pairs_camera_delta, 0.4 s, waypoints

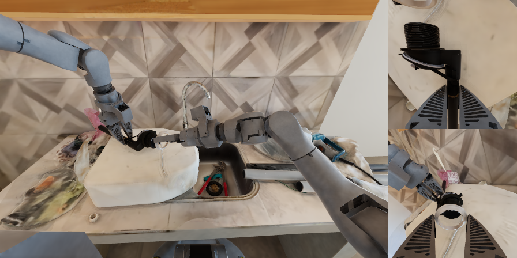R -114 44 614, -81 15 56, 57 6 82, 73. L -294 47 681, 2 74 67, -58 55 -60, 26. Base. Camera 560, 0 -86 -50

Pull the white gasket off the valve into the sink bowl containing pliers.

R: position x=+146 y=+14 z=-1 rotation rx=-6.8 ry=+24.4 rz=-10.6 grip=-3 | L: grip=-26 | base forward=+0 left=+0 turn_left=+0.0
